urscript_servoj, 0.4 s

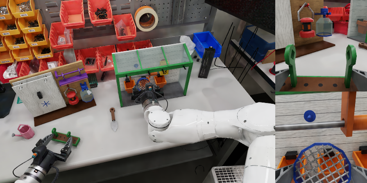R joints 4 -57 -26 -103 101 -21 -60, 641 -50 118, 97 9 -22, 8 -100 -6, 68. L joints 128 -55 -118 -113 -40 2 -27, 443 330 43, 93 -34 -15, -34 -94 0, 77. Camera -8 10 774, 69 -3 -73, -8 -100 -3
servoj([0.0768, -0.9966, -0.4565, -1.8025, 1.7545, -0.3653, -1.0490]) # right
rq_move(47) # right
servoj([2.2371, -0.9669, -2.0518, -1.9656, -0.6903, 0.0391, -0.4752]) # left
rq_move(19) # left

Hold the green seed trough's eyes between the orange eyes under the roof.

servoj([-0.0077, -1.1301, -0.5125, -1.6172, 1.5333, -0.5398, -1.0936]) # right
rq_move(172) # right
rq_move(143) # left
